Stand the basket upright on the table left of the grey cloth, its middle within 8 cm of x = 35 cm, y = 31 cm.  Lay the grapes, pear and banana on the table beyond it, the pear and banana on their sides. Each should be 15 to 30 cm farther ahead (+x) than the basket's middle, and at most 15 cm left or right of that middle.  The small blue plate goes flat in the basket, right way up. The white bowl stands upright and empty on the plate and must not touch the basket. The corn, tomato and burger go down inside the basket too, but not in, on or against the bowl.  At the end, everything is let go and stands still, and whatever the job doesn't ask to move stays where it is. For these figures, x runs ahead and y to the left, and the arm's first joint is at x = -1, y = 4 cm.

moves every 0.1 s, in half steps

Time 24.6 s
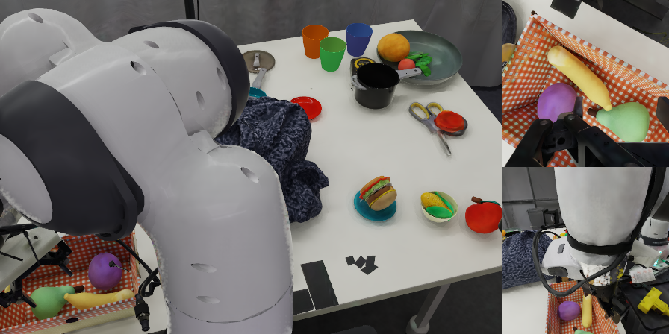C548 R412704362528596498427520434074e477564325

R479510517496562500500
R479510519496560500515
R479510519496560500510
R481510517496560500510
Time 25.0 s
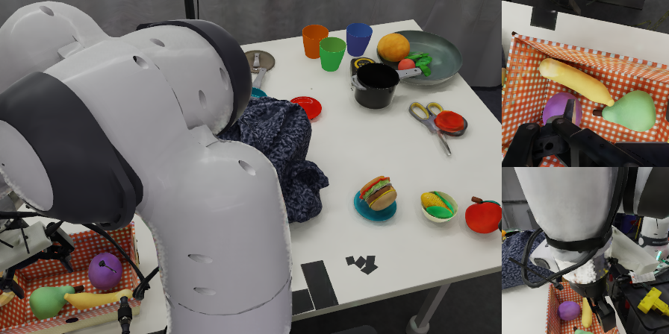C548 R410704364524596489411518457088e477566327

R483510517498560498500
R485510517498560498500
R485510517498562498500
R485510517498562498500
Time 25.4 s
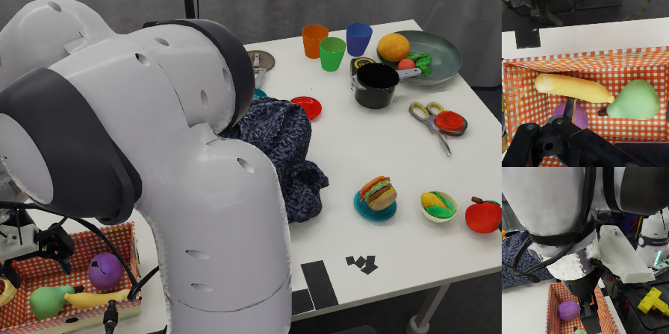C548 R409703366520596483403517484088e477566329

R485510517500562498500
R485510519500560500500
R485510519500560500500
R483512523502560500500
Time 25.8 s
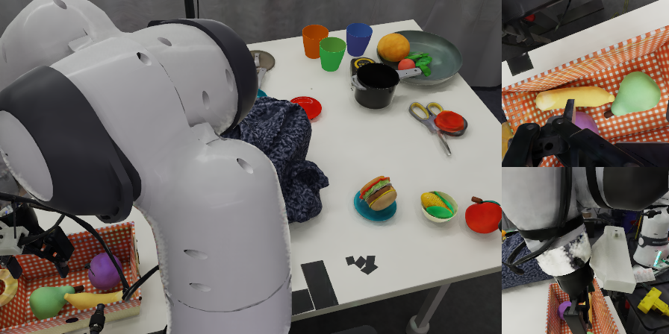C548 R407703367514596478402517511088e478566329

R485510525502562500500
R485510525502562502500
R485510523502562502500
R487508525504562500500
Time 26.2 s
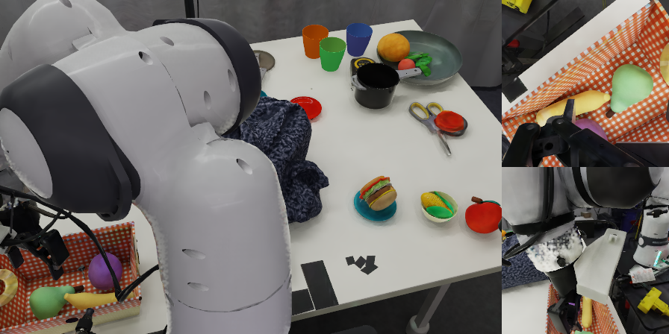C548 R405702368506596475409516538088e478566329

R491508524504562500500
R495506524504562500500
R497506522504562498500
R501506520504562498500
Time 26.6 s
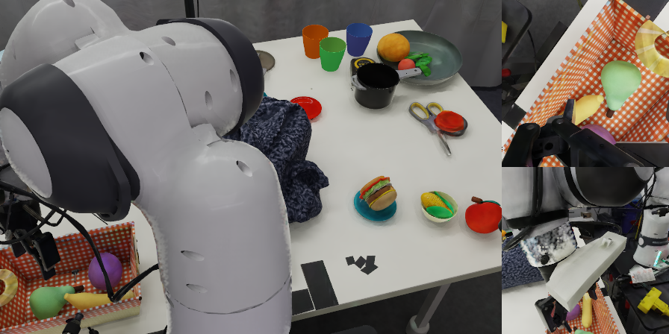C548 R402702371498597474423515563088e479566329

R501506520504562498500
R501506520504562498500
R501506520504562498500
R501508516504552498500
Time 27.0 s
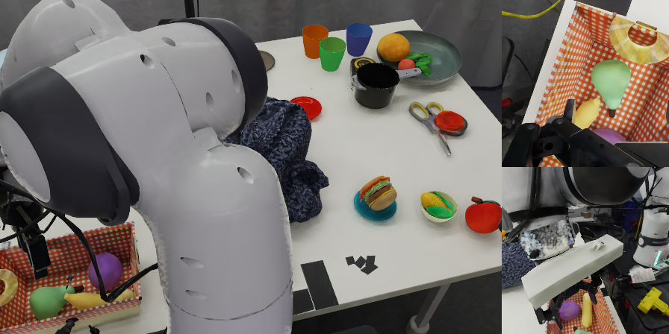C548 R401701373491597476444515581088e479565328

R503508514504544498500
R503508510504534498500
R505508510504526498500
R506510508502520498500
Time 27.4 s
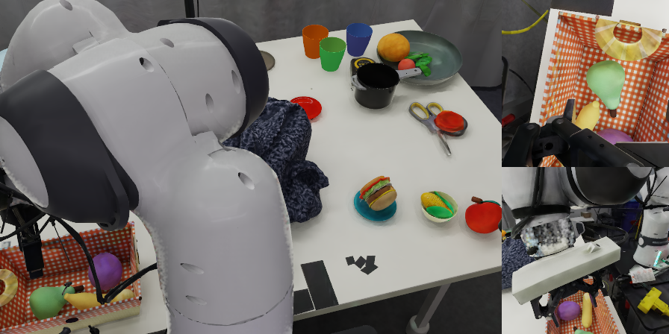C548 R401701374488597479455514588088e479564326

R508510508502516498500
R508510508502512498500
R506510506502510498500
R506510506502508498500
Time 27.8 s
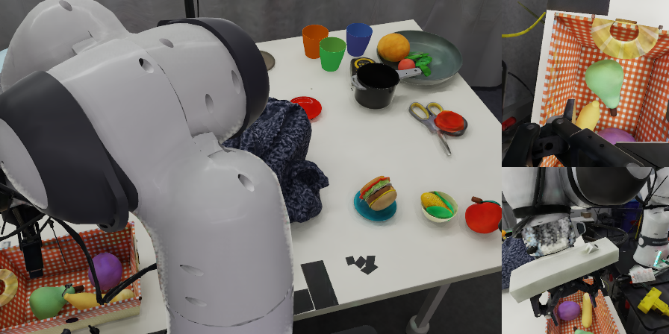C548 R401701374487597480459513590088e479564326

R506510504500506498500
R504506502
R502504502
hold
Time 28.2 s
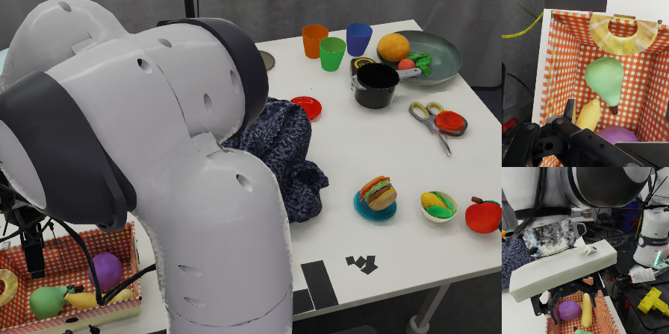C548 R402702375487597480461514591088e479564326

hold
hold
R498524498
R498546494
R499568490
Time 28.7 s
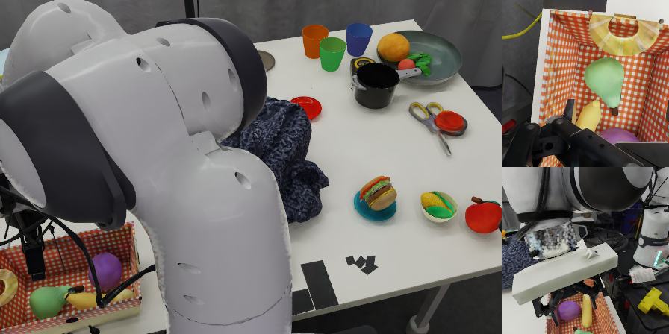C548 R402704374487597481461513591088e479565327

R497582488
R495588488
R491586489
R489582489
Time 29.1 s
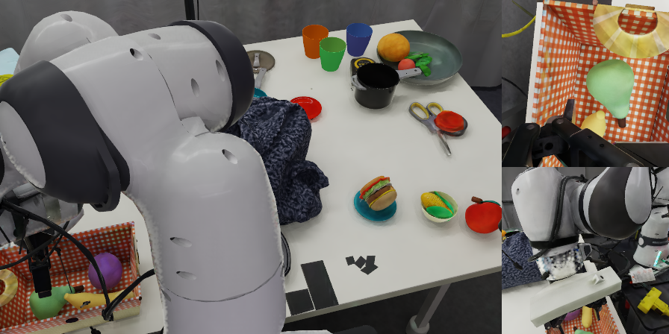C548 R402716372487597480461513591088e476569334

R486574491
R488558493
R488550497
R488542499
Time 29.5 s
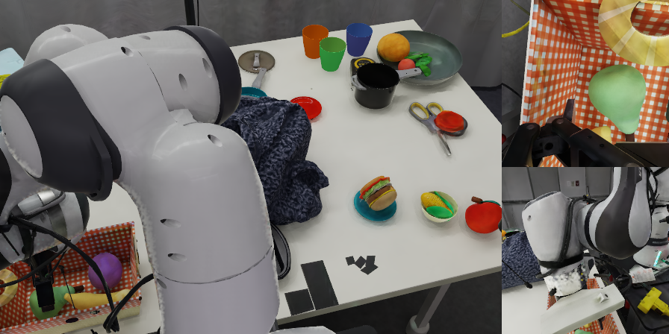C548 R401724370487597480461514591088e473573339

R488536503
R488532503
R488526505
R488524505
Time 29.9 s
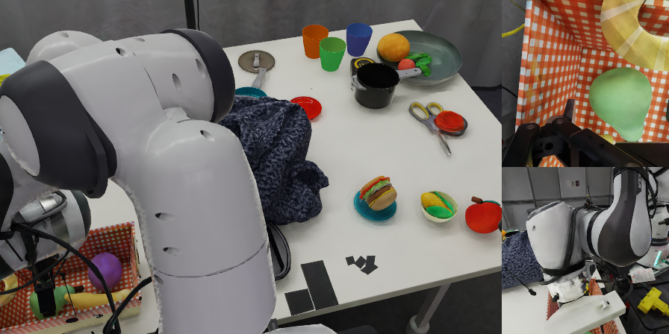C548 R401728369487597480461514591088e471575341

R488526505
R490526503
R490526503
R490522505
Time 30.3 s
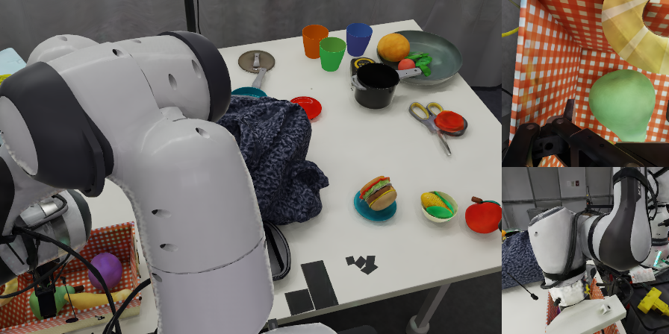C548 R400730368487597480461514591088e470577342

R490516505
R490512507
R492510508
R492508508500498500460
